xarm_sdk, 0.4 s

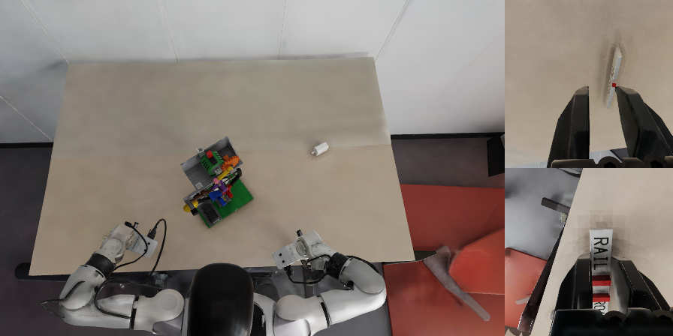R 190 -190 16, 0 0 -100, 89 45 0, 14. L 201 335 63, 10 25 -96, -93 36 -1, 20. Camera 26 -43 1092, 38 1 -92, 4 -100 1
right.set_servo_cartesian([190.5, -190.2, 16.1, 179.9, 0.2, 116.6])
right.set_gripper_position(150)
left.set_servo_cartesian([200.6, 335.3, 63.3, -179.6, 15.9, -110.7])
left.set_gripper_position(214)

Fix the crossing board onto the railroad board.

right.set_servo_cartesian([190.4, -190.3, 16.2, 179.9, 0.2, 116.5])
right.set_gripper_position(0)
left.set_servo_cartesian([190.1, 340.4, 52.3, -179.6, 22.1, -110.2])
left.set_gripper_position(204)
